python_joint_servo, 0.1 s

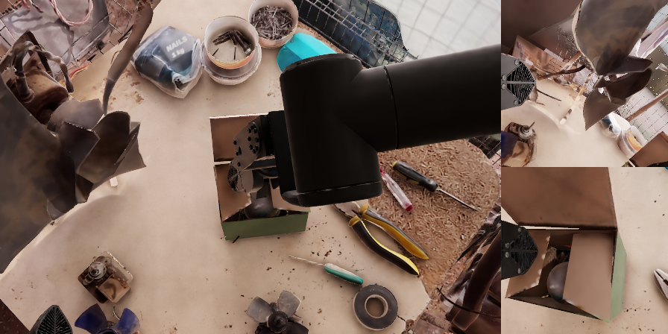R joints -95 -21 102 -106 111 -63 -6, 420 30 114, 19 25 -95, -98 -2 -20, 0. L joints 79 34 10 -147 -18 9 27, 259 298 167, 96 5 -26, -15 -71 -69, 0. Camera 168 54 831, 36 -6 -93, -16 -99 0
right.servo_j([-1.652, -0.373, 1.777, -1.847, 1.939, -1.096, -0.097])
right.gripper.move(0.000)
left.servo_j([1.373, 0.592, 0.178, -2.571, -0.317, 0.166, 0.473])
left.gripper.move(0.000)

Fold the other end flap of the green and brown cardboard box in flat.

right.servo_j([-1.649, -0.372, 1.778, -1.851, 1.938, -1.096, -0.094])
